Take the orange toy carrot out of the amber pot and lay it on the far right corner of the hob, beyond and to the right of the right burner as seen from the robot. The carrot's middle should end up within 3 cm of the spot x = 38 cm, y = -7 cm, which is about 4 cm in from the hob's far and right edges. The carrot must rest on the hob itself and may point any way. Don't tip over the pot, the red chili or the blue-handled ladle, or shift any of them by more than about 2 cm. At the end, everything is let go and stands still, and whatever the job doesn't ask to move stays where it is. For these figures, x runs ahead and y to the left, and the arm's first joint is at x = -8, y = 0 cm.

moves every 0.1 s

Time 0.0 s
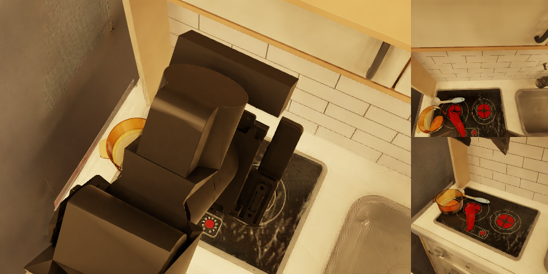C566 R508637305535566566588500453074

R491509506499505502470
R481518511497509504470
R474528515496513507483
R474539514494517509505
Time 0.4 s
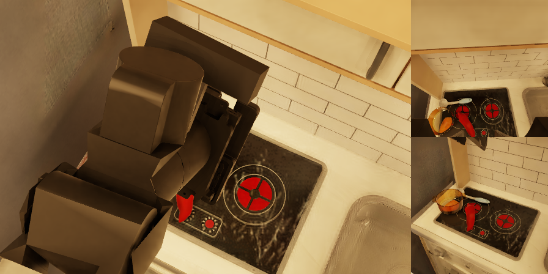C566 R501638310536567565586503450044

R481540510493518508500
R481543509492520508500
R480546509491520508500
R480545508491519508500
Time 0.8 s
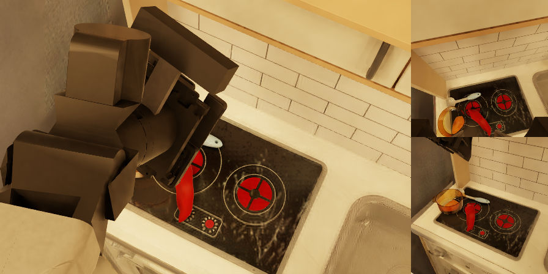C566 R493647315539573556578506438043

R479544507492519508500
R479540509493520507500
R480536510494518506500
R480536513495518506500
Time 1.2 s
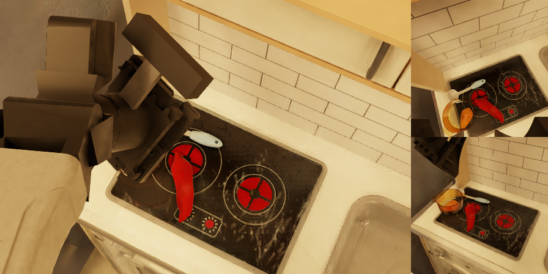C566 R485659318542579544567506426043

R480535514496519506500
R481534513496518506500
R482537512495518506500
R484537512495517506500
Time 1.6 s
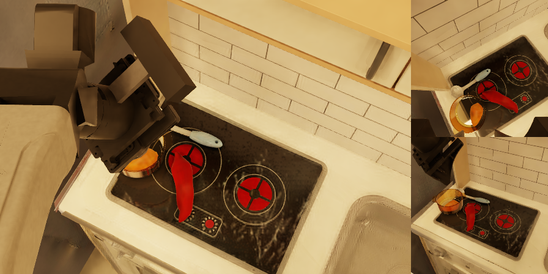C566 R478668323542584534554507416043

R484536512495516505500
R489528506496512504500
R493525505497511503500
R495523504497509503500
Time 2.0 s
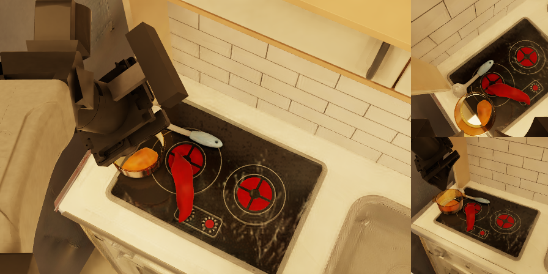C566 R475675327542586528543508410043

R496525503496508502500
R496525500495507502500
R495522500495505502500
R495519500496505502500
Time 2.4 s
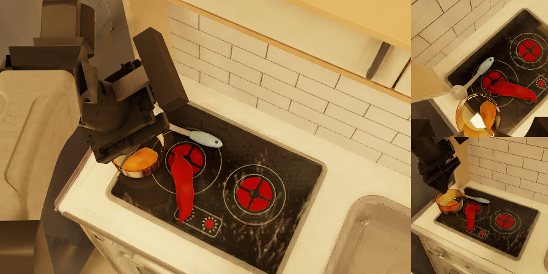C566 R474680329542587524537508407043

R495519499495504502500
R495520498495504502500
R495521497495503502500
R495518496495502502500
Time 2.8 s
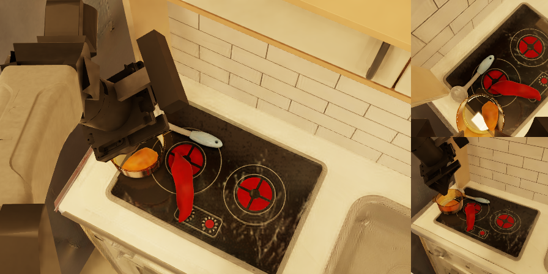C566 R474682329542588522533507406043

R495515496495501502500
R495513496496501502500
R495512495496501502500
R495513494495500502500
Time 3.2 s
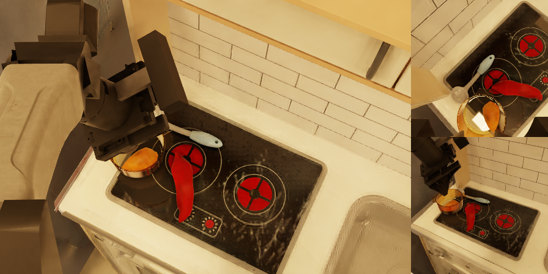C566 R474683330542588521532508406043

R495513494495500502500
R495511495496500502500
R496506497
R497502498
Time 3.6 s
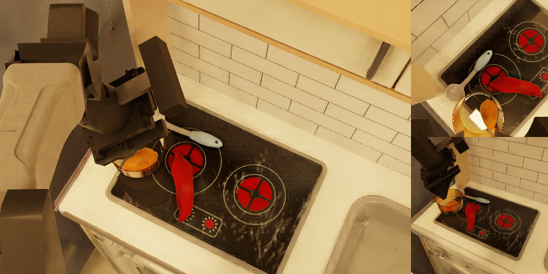C566 R473685329541589518532505405043

R499501499
R500501499
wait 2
R502503499499500498500
R504506499499500497500
R506507499498500496500
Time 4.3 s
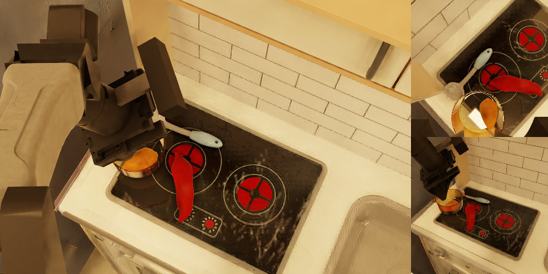C566 R473686328541590517532504405043

R508507499498501495500
R510507500499501494500
R511506501499501493500
R511505501499501493500
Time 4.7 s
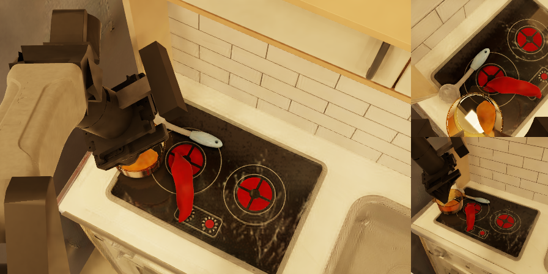C566 R474689328543589514532500405043

R512506501500501493500
R512505502500501493500
R511505501499501493500
R510507498498501493500
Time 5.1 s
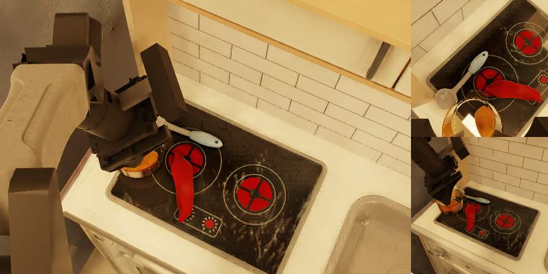C566 R476691328546588513531498405043

R510507498498501494500
R509505498498501494500
R508504498498500495500
R508505499499500495500
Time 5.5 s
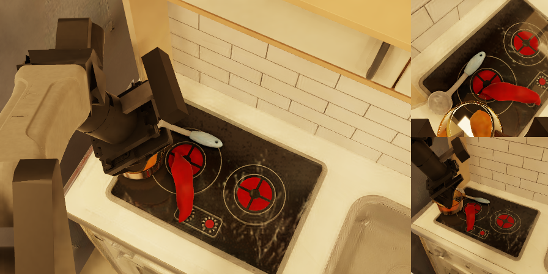C566 R477693327548587511531495405043

R508505500499500495500
R507506502500500495500
R507507504501500496500
R506506507502500496500
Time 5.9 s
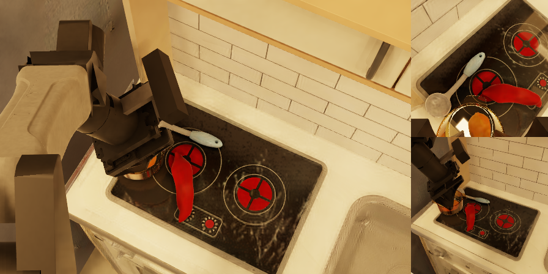C566 R477695327550586510531494405043

R505508507502500497500
R505509505
R504509503
R504509501
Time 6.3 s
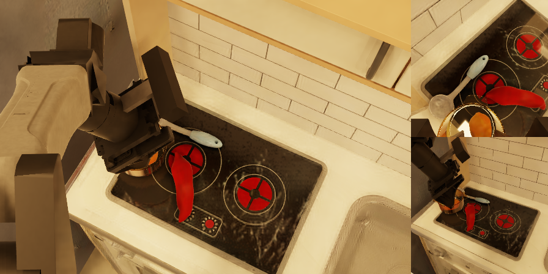C566 R478695328551585512531495405043

R503509501
R503509501
R504509501
R503509501
R503509501
R503509501
R503506501
R502503501500500500500
R501500501
R500498500501500501500
R500498501
R500498503502500500500
R501498506504500500500
R501500507504500500500
R501503508504500500500
R501506506
R501509504501500500500
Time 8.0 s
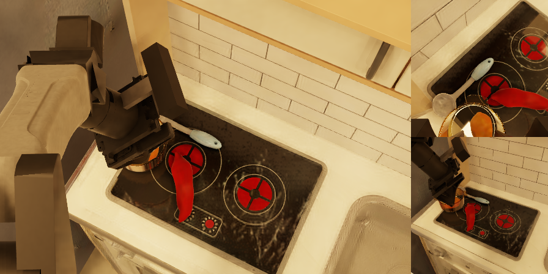C566 R478694331551585515531498405043

R501510501
R501509499
R501509499
R501509500
R501509500
R501509500
R501509499
R501509499
R501509499
R501502499500501500500
R500496499501501501500
R500496499
R500496500
R500496500
R500496500
R500496500
R500496500
R500496500
R500496500
R500489500503501501500
R500482500504501501500
R500481499504501500500
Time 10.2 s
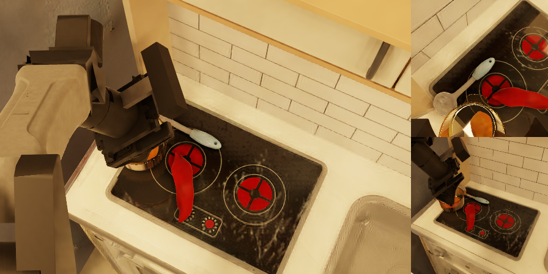C566 R477694331550585515530499405043

R501480500504500500500
R502487500
R502493499501500499500
R503496498
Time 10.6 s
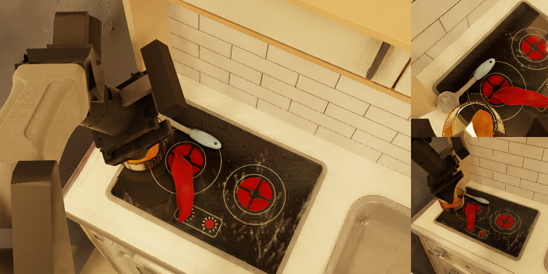C566 R477692331550585517530501405043

R503498498
R503501498499500499500
R503504498
R503504498
R503504498
R503504498
R503504498
R503504498
R503504498
R503504497
R502503497
R502502497
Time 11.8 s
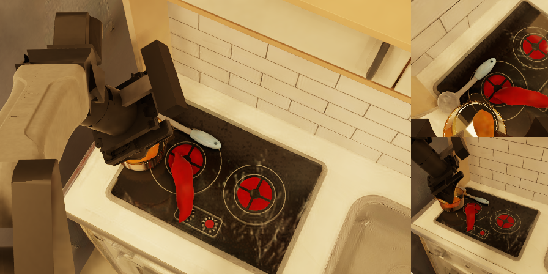C566 R477693332549585517530502405043

R502502497
R502502498
R501501498
hold
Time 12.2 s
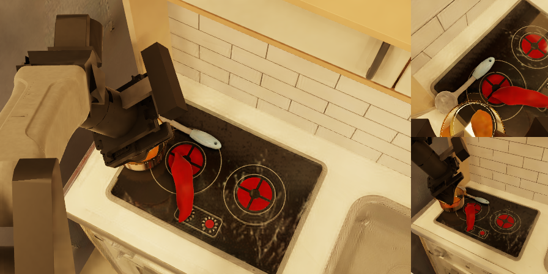C566 R477693331550585516530501405043

hold
R501499501
hold
R501500502500500499494
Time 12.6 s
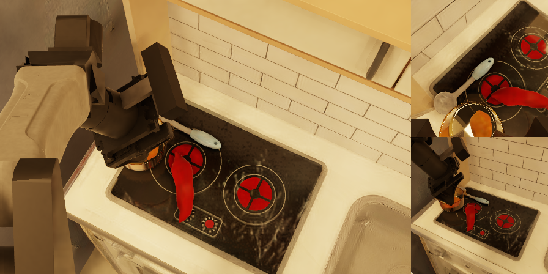C566 R477693331550585516530500405041

R502501504501500499494
R501503505
R501504506
R500506505
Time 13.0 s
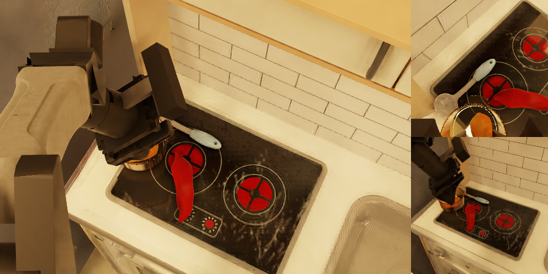C566 R478695331551584516530500405037

R500507505
R500505506
R500503504
R499501503
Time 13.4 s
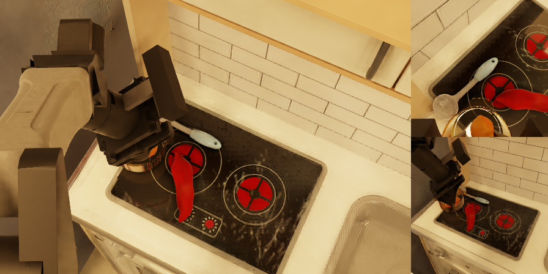C566 R478697332551584516530500405037

R499499503
R499499503
R500499503
R500499503
R499499503
R499499503
R500499503
R500498503
R499498503
R499498503
R499498503
R500498503
R500498502
R499499501
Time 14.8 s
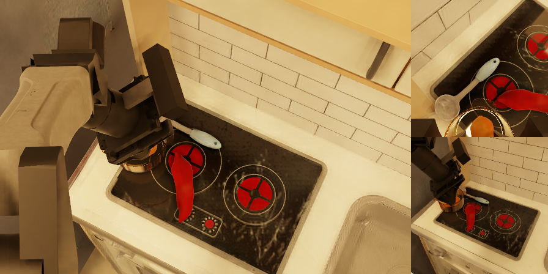C566 R478697333551584517530500405037

hold
hold
R500499500501500500464
R500499500501500500464
R500499500500500500476
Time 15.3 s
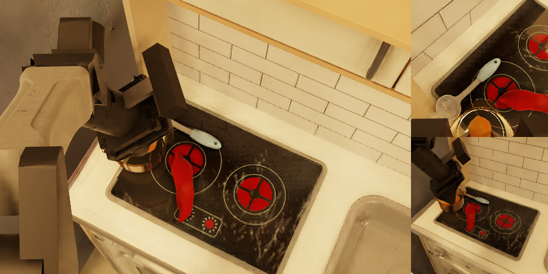C566 R478697333551584517530501405024

R500500499500500500477
R500500499500500500477
R500500499500500500477
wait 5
R500491501502500500490
R500483504505500500490
R499475502505500500490
R499468500506500500490
R500459499506499499490
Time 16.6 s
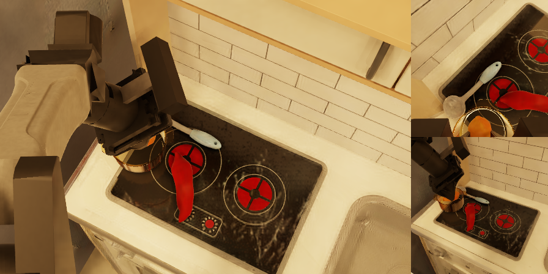C566 R478692334551583521530505405024

R501455497506499499490
R512462489506499498490
R523468482506499497490
R523479480504499497490
